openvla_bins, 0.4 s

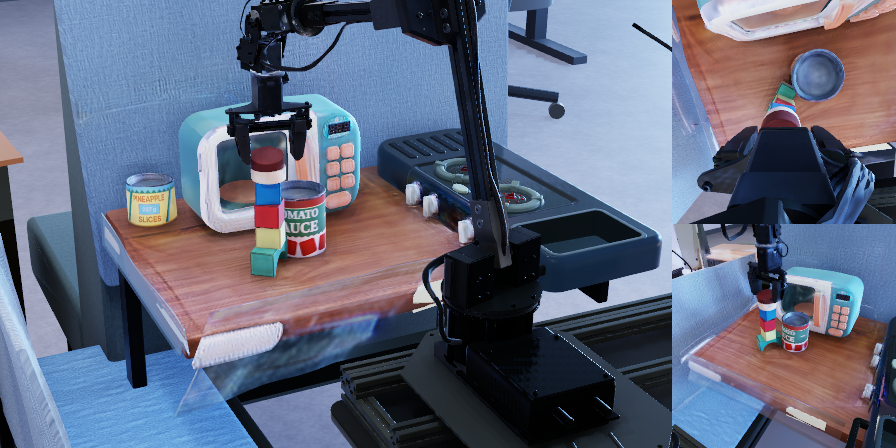R -78 -89 1397, 0 92 39, 97 -10 23, 55. Camera 638, 0 -91 -40

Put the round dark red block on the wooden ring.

138 123 113 127 127 125 253
